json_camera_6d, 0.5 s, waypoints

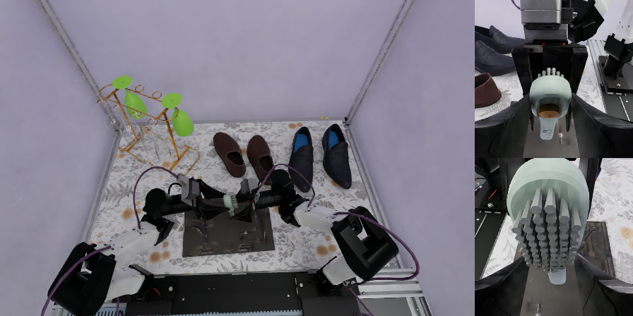R -21 177 857, -98 19 3, -14 -81 56, 49. L -39 136 796, 99 -17 -4, 11 81 -58, 43. Camera 973, 0 -56 -83
{"right": {"position": [-0.021, 0.177, 0.857], "rotation": [-0.134, -0.550, -0.825, -0.143, -0.813, 0.565], "gripper": 0.049}, "left": {"position": [-0.039, 0.136, 0.796], "rotation": [-0.126, -0.567, -0.814, 0.114, 0.807, -0.580], "gripper": 0.043}}

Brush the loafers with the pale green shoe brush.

{"right": {"position": [0.050, 0.167, 0.851], "rotation": [-0.140, -0.551, -0.823, -0.148, -0.810, 0.567], "gripper": 0.050}, "left": {"position": [-0.039, 0.135, 0.793], "rotation": [-0.133, -0.554, -0.822, 0.113, 0.815, -0.568], "gripper": 0.000}}
